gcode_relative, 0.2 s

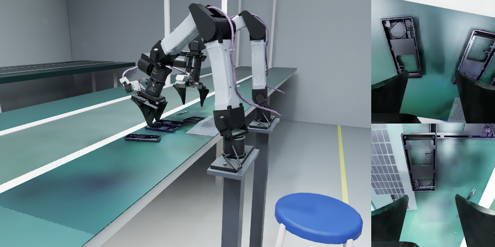R 295 -159 80, 3 25 -97, 100 3 3, 80. L 343 111 61, 36 9 -93, 16 -99 -4, 79. Camera -227 1099 348, 39 -88 -26, -91 -40 0

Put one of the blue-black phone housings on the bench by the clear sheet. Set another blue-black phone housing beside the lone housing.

T1 G91 G1 X-3.5 Y8.3 Z-14.9 A-0.1 B0.3 C0.7 S80.6
T2 G91 G1 X-2.2 Y34.8 Z-8.7 A-0.2 B-0.2 C3.1 S80.0
